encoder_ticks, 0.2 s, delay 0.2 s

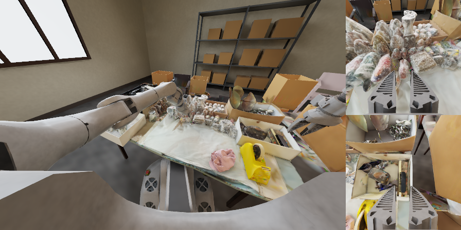R joints 69 -80 -163 -63 103 -70 0, 164 -685 180, 23 -10 -97, -41 -91 0, 49. L joints 21 8 61 -61 -70 58 19, 453 -96 88, 50 -33 -80, -55 -83 0, 54. Base. Camera -234 23 587, 81 0 -58, 0 -100 -1
2828,1135,192,1330,3220,1248,2043,49,2289,2141,2743,1357,1255,2707,2263,54,0,0,2048

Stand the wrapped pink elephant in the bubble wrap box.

2828,1135,192,1330,3220,1248,2043,50,2281,2124,2758,1397,1272,2687,2236,55,0,0,2048
